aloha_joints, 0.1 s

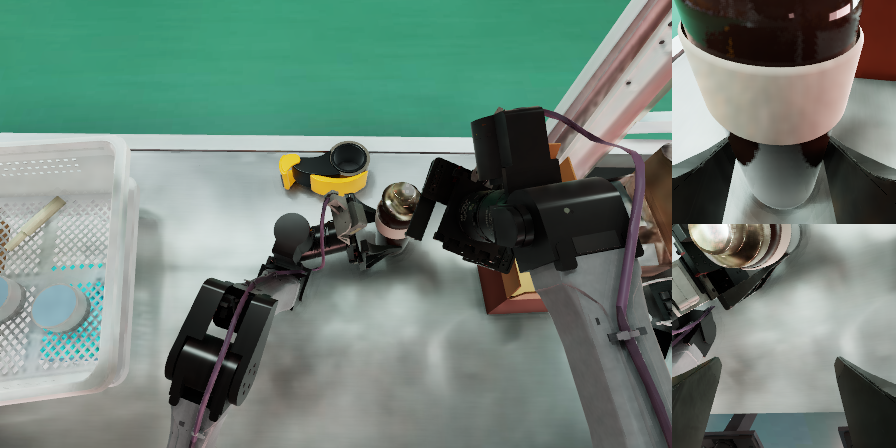R joints 8 99 109 -72 -1 31, 375 -159 245, 46 8 -89, -33 -91 -25, 86. L joints -22 148 86 70 58 -6, 477 -124 54, 16 -98 8, -99 -17 -1, 63. Camera 149 0 786, 43 -3 -90, -6 -100 0
[-0.387, 2.585, 1.500, 1.225, 1.010, -0.106, 0.72, 0.136, 1.733, 1.900, -1.252, -0.017, 0.542, 0.99]

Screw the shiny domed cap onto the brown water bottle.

[-0.379, 2.604, 1.518, 1.221, 1.034, -0.130, 1.00, 0.138, 1.747, 1.907, -1.263, -0.015, 0.544, 1.00]
